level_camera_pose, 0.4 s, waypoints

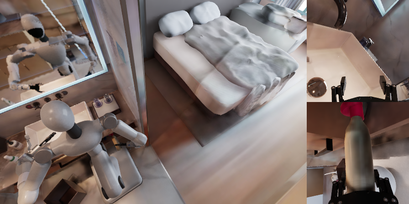R -394 1631 502, -89 44 9, 45 84 32, 55. L -901 1269 491, 48 10 87, 66 -70 -28, 70. Camera 1730, 0 84 55, 100 0 0
R402908375411544509545584532055 L275817373548510587566430472070

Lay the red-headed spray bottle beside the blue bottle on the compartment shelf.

R397913383413546515548584526014 L275817373548511587567431472070
